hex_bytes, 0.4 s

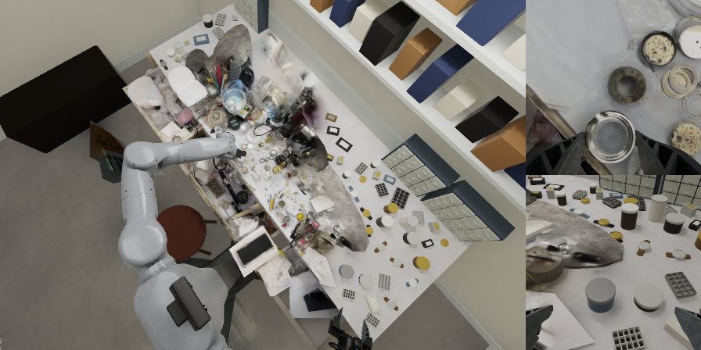R 325 983 -242, 42 54 73, 88 -4 -48, 82. L -146 1150 435, 2 98 21, 100 0 -9, 34. Camera 1187, 0 96 28, 100 0 0

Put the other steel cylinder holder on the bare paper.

8008008008008008000157F780481C7FD8017FB744
